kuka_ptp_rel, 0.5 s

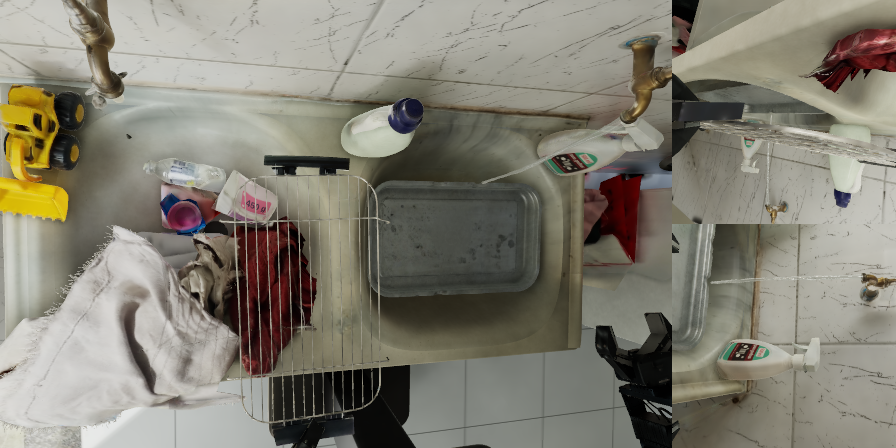R joints 75 -22 -31 -148 -36 1 5, 269 -334 180, 96 15 -25, 15 -99 -2, 107. L joints 83 11 32 -126 92 50 -43, 62 231 89, 76 -62 -19, 24 0 97, 9. Camera 444 324 717, -2 -21 -98, 0 -98 21

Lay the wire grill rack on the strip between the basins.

L: PTP_REL {A1 -2.30, A2 0.98, A3 -12.63, A4 3.23, A5 -8.24, A6 -9.38, A7 -1.86}
L: GRIP(0.0)
